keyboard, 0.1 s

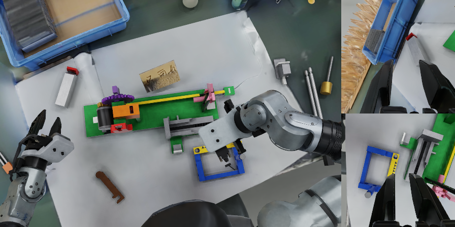R 100 682 72, -39 91 -18, -42 0 91, 17. L -278 717 117, 9 37 92, 56 75 -36, 33. Camera 824, 0 98 18, 100 0 0

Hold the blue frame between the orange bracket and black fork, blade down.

R> a9 f5 s2 q5 j2
